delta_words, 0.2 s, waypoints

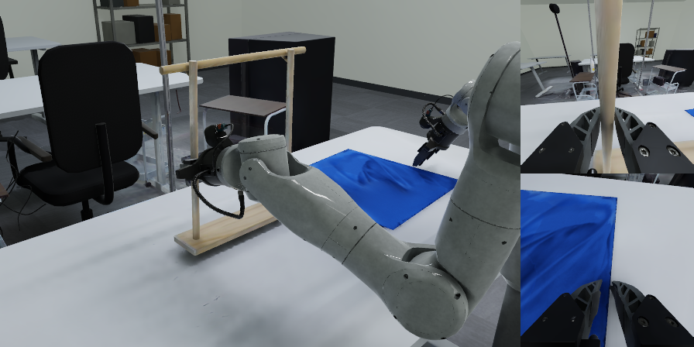R 482 530 1367, -42 84 35, 64 0 77, 19. L -146 367 920, -60 29 74, 78 5 62, 15. Camera 552, 0 38 92, 100 0 0

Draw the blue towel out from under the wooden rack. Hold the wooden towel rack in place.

R right 0 tipaway 0 open 16 L right 1 down 15 tipaway 0 close 15
